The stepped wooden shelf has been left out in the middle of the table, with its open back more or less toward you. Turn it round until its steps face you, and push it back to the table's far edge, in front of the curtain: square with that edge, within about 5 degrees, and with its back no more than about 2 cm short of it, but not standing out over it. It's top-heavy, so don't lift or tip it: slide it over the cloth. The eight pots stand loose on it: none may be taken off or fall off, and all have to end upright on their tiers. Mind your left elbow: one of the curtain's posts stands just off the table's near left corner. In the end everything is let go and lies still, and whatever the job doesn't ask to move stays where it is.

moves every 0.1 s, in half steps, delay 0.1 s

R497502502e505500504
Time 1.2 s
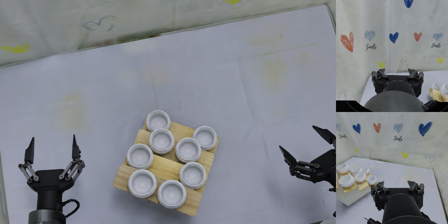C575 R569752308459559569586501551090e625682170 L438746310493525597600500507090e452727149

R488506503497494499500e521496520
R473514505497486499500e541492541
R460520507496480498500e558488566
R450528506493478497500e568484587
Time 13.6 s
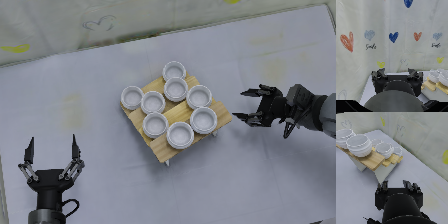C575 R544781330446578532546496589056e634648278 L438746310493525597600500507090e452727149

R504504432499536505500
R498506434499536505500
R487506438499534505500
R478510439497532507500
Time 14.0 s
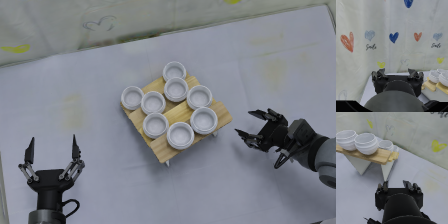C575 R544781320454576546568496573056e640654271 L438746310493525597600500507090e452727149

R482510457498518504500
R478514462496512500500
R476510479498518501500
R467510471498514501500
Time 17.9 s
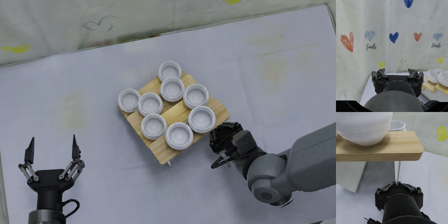C575 R524801329462575554578495562003e611672302 L438746310493525597600500507090e452727149

R512496540502478496498
R511496542502476496498
R508498542502476499498
R508496542502476499498
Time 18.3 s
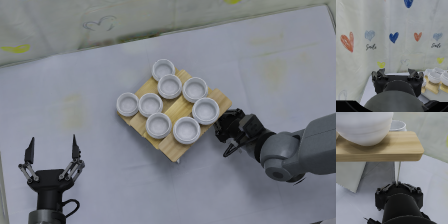C575 R525801334453575546566495575003e613666301 L438746310493525597600500507090e452727149

R508496542503476498498
R507496543503476498498
R504498542503478498498
R502498543503476498498
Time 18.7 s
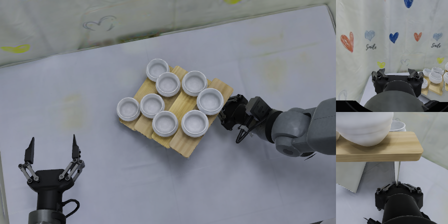C575 R525801340445575538552495585003e613663302 L438746310493525597600500507090e452727149

R500498539503476498498
R501496541503476498498
R497498539503476498498
R497498539503476498498
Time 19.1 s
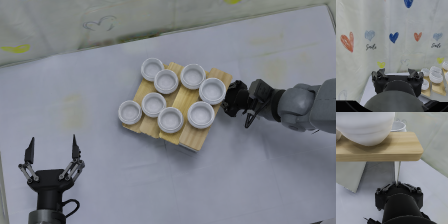C575 R524800346440575528536495593003e610662304 L438746310493525597600500507090e452727149

R495498535502474499498
R495500538502474499498
R493500535503476498498
R490500534503476498498
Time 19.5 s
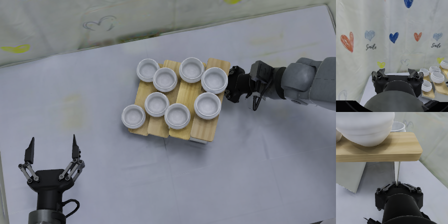C575 R523800352436575517519494598003e605663306 L438746310493525597600500507090e452727149

R489500532502474499498
R489502532502474499498
R488502530502476499498
R487502529502476499498
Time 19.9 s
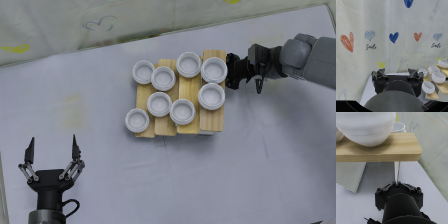C575 R521800357433574505501495600003e598666310 L438746310493525597600500507090e452727149

R487502529503474498498
R486502527503476498498
R491502520502486499498
R491502517502488499498
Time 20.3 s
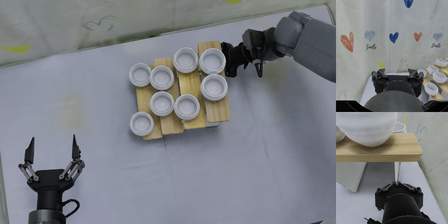C575 R519800360434575495486494599003e590671312 L438746310493525597600500507090e452727149

R490502515502486499498
R490502518502486499498
R494502513502490499498
R494502510502492499498
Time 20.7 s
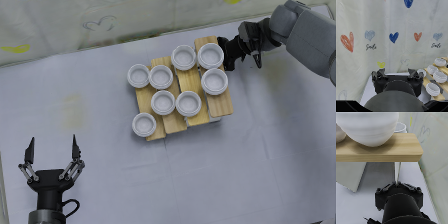C575 R518800362434575489477494597003e586676313 L438746310493525597600500507090e452727149

R494500510500490500498
R496506509495492499498
R499512505491498496498
R498510504e492526495
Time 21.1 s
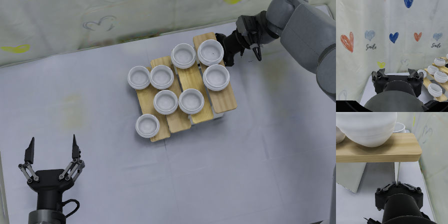C575 R517801364436575483473498596003e582680313 L438746310493525597600500507090e452727149

R497504502e502512496
hold
hold
hold
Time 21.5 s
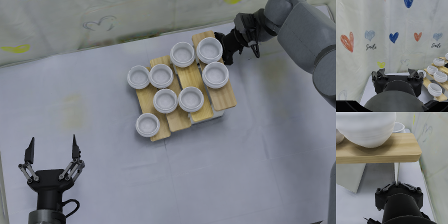C575 R517801364436575483472498596002e581682312 L438746310493525597600500507090e451728149

L514518503500506500476
L525536506498512501476
L536554509497518502462e451500511
L541558510497522502474e444502515
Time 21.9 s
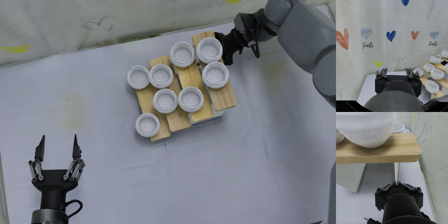C575 R517801364436575483472498596002e581682312 L443752311501525597600500499061e448728150

L543562509496522500484
L542562512496522500475
L545560513496524500478
L539556512497524502485
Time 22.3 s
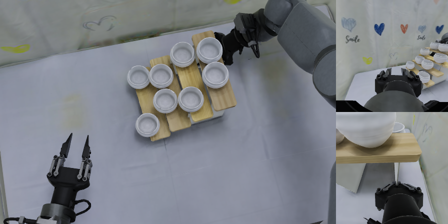C575 R517801364436575483472498596002e581682312 L453764314517528595598500482028e439729154

L542554512497524502479
L545556513495528503482
L535544512497522502489
L530540512497522502493
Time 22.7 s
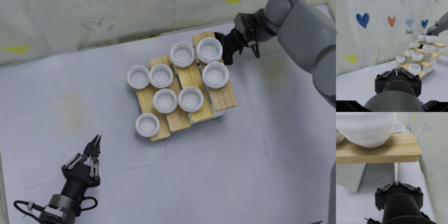C575 R517801364436575483472498596002e581682312 L461773316533530590594501466004e432732161

L538538510497524502500
L529532510497522502500
L526528508497516502500
L521522508498512501500
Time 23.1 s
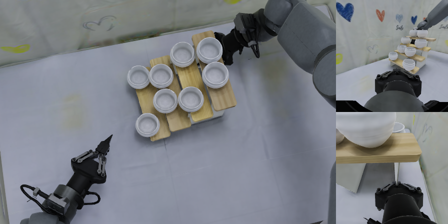C575 R517801364436575483472498596002e581682312 L468780317545532583588500452000e428734168

L522516506498510501500
L515514505498508501500
L512510505
L509510504
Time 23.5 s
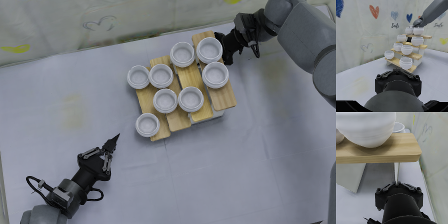C575 R517801364436575483472498596002e581682312 L472782318550533580585500447000e427735172

L512508505
L513506506
L513506506
L507504503
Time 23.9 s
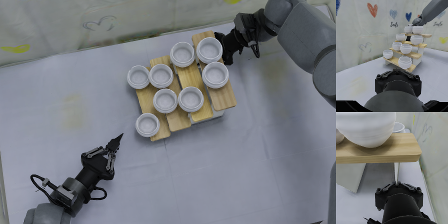C575 R517801364436575483472498596002e581682312 L474784319550533580585500447000e428736173

hold
hold
hold
L516498507
L526496512
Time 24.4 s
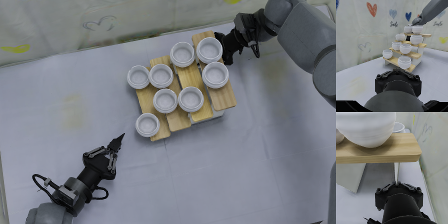C575 R517801364436575483472498596002e581682312 L475784319550534580585501447000e428736174

L527496510
L520496507
L519496505
L515496505
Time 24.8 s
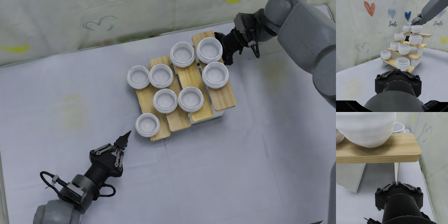C575 R517801364436575483472498596002e581682312 L480784321550534580585500447000e430738175

L513496506
L515498505
L514498503
L511498503
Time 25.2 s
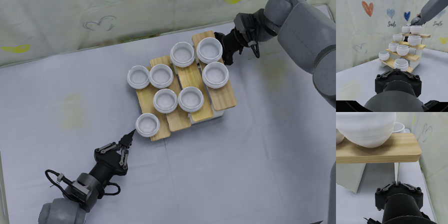C575 R517801364436575483472498596002e581682312 L482784322550533580585500447000e432739176

L512498505
L514498503
L508498502
hold
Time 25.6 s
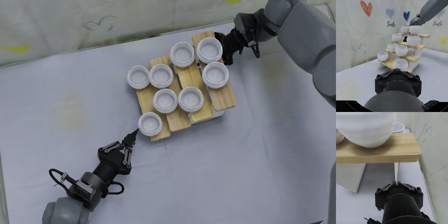C575 R517801364436575483472498596002e581682312 L484784322550533580585500447000e433739176

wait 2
L507498503
L512498505
L511498503
L505500501
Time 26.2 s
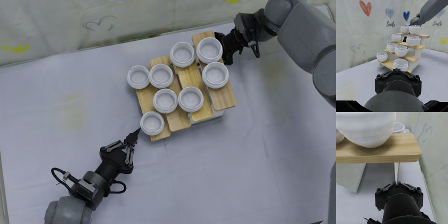C575 R517801364436575483472498596002e581682312 L485784323550533580585500447000e433739177

L490490499
L480480498
L479456508
L486440515
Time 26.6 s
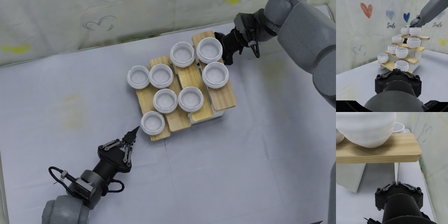C575 R517801364436575483472498596002e581682312 L483780323550534580585500447000e432740178

L510446536
L523464551
L540486544
L543500533
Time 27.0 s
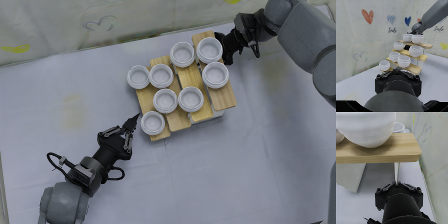C575 R517801364436575483472498596002e581682312 L487772331550533580585501447000e433741183

L536504518
L527502510
L519504505
L518502503
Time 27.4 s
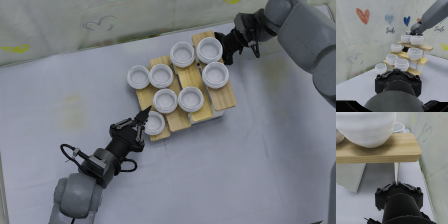C575 R517801364436575483472498596002e581682312 L493772334550533580585500447000e436744187

L516502504
L516502504
L511502503
L503504501e490498503
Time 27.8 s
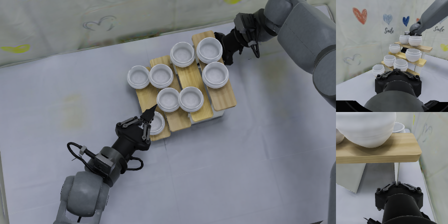C575 R517801364436575483472498596002e581682312 L496772335550533580585500447000e437744188

L491490496e480494498
L479480489
L493454483
L509440476
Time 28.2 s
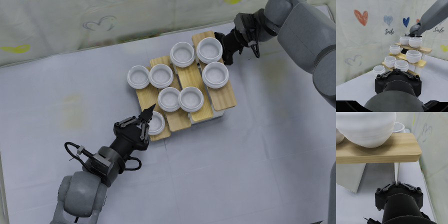C575 R517801364436575483472498596002e581682312 L494768334550534580585500447000e436743188

L536450479
L547474486
L538494489
L533500497
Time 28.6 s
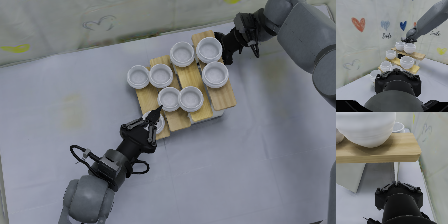C575 R517801364436575483472498596002e581682312 L501761331550533580585500447000e437744187

L530506503
L533504504e500504516
L517504506e489500516
L515504502
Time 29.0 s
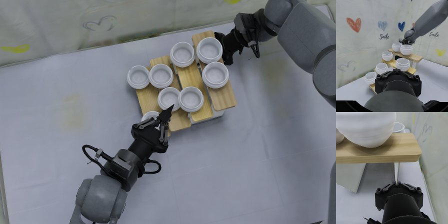C575 R517801364436575483472498596002e581682312 L506761332550533580585500447000e439744188

L513506502
L515504502
L508502502
L508502502e488498512
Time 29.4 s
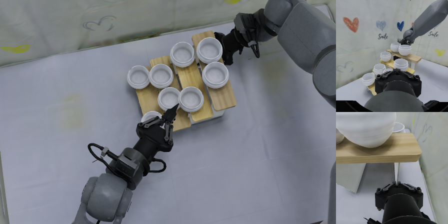C575 R517801364436575483472498596002e581682312 L509762332550533580585500447000e439745190

L511502503e485498514
L515504502
L509504499
L503504501
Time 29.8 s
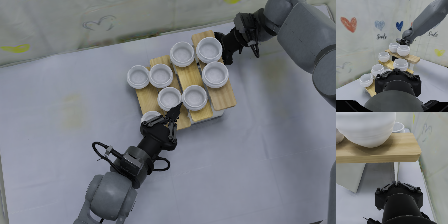C575 R517801364436575483472498596002e581683312 L511762333550533580585500447000e438745191

hold
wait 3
R500502500500500500524 L483496494500492500500
R500502500500500500525 L465488488502486499500
R510490501500500500519 L450480478503482498500
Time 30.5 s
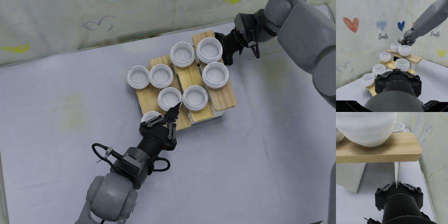C575 R517802364436575483472499596020e582682312 L508761332546533582587500451000e439744188

R518474508500500500506 L436478475504478500500
R527468510 L433478473503478501500
R537462511502504499500 L434478474502482499521e485480451
R547458505502510499500 L432478475502482499521e480478454
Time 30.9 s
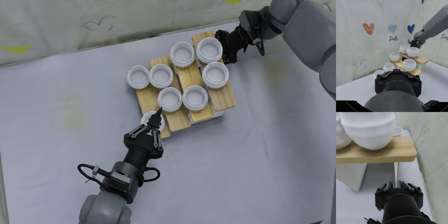C575 R521797364436575483473499596026e586678312 L495756328533530589594501465003e439742178

R550454505500512500500 L432480475503482501517
R548460499499518498500 L436480475502484499525
R542468496499522498500 L432482475502484499521
R540470485499522498500e571452472 L430482476502484499515
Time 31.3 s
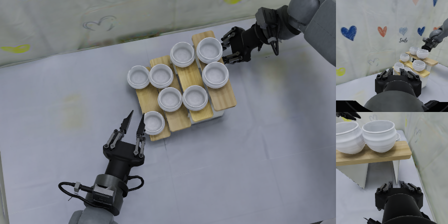C575 R529790364435576491486499599026e597668309 L481753324522529593597501477037e437737169

R541474483499524498500e573456466 L432484475502486499523
R535472477499524503500 L429484475503486501520
R536474474500524500500 L431486474503486501513
R536482467499524498500 L432488475502486499522
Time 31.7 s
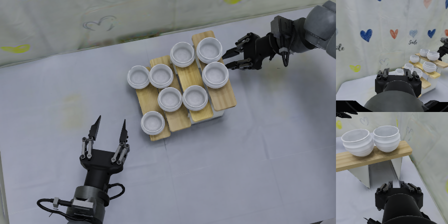C575 R536787361436577503504500600026e610660303 L467750319512527595599501487059e436733161

R531482463498524501500 L430490476502486499519
R531484458498522501500 L430490476502486499513
R530486452500524500500 L429492475500486500514
R523488449500524500500 L429492475501486502512
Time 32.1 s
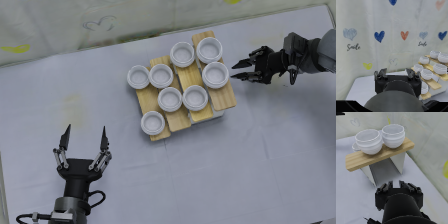C575 R542785353439578514521500598026e622655294 L453748315503526596600499497081e437728154

R518490445498524501500 L430492476503486501508
R513490439497526499500 L441496479502488499500
R509490429497528499500 L450498483500490500500
R501490439499522503500 L465498488500494500500
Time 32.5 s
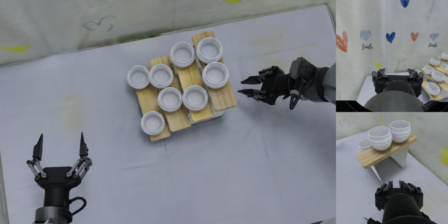C575 R546785342444579524539500592026e632654283 L440747311495525597600500506088e437725150

R492494440499522503508 L484498493
R489496434498526501508e528506458 L496498498
R482494434497522502506
R474496436498520501514
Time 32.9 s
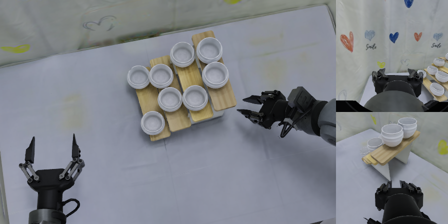C575 R544785330449580532554501584033e638655275 L438747310493525597600499507088e438724149

R466496439500524500512
R462500432496522500508
R453498437496520500514
R443496443496520500513
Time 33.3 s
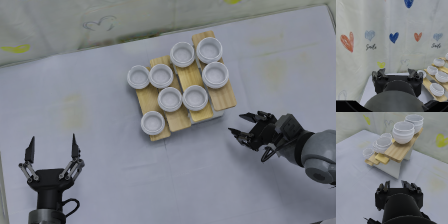C575 R539784321457580542569499572048e636658277 L438746310493525597600499507088e438724149

R438500439496518500509
R432500445497518499514
R425502449496518500512
R418500451497516502508
